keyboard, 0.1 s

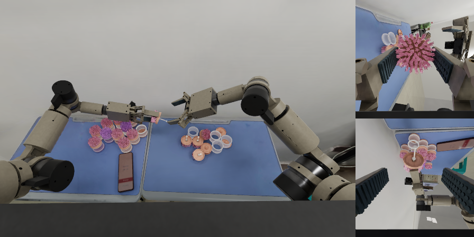R -25 501 401, -78 60 19, -15 11 -98, 76. L -91 550 419, 97 25 1, 25 -95 -20, 49. Base. Head 0 53. Camera 722, 0 80 60, 100 0 0

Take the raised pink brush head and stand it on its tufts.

L> d4 r4 s2 k2 q1 l3 x14
